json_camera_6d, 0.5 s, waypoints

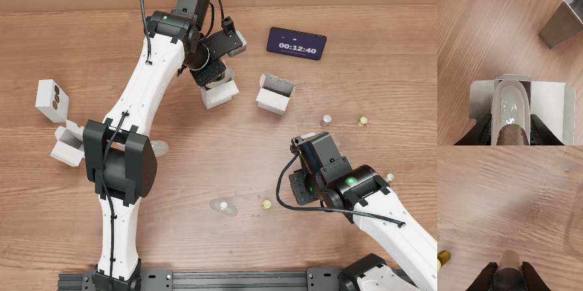R 191 76 832, -9 2 100, 95 -30 9, 18. L -4 -172 865, 41 12 90, 45 83 -32, 28. Camera 905, -1 -32 -95
{"right": {"position": [0.191, 0.076, 0.832], "rotation": [-0.302, -0.953, -0.012, 0.949, -0.302, 0.088], "gripper": 0.018}, "left": {"position": [-0.004, -0.172, 0.865], "rotation": [0.789, -0.543, -0.288, 0.455, 0.831, -0.321], "gripper": 0.028}}

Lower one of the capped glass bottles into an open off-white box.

{"right": {"position": [0.118, 0.095, 0.808], "rotation": [-0.460, -0.887, -0.040, 0.876, -0.461, 0.139], "gripper": 0.014}, "left": {"position": [-0.006, -0.162, 0.873], "rotation": [0.791, -0.534, -0.299, 0.447, 0.838, -0.313], "gripper": 0.023}}
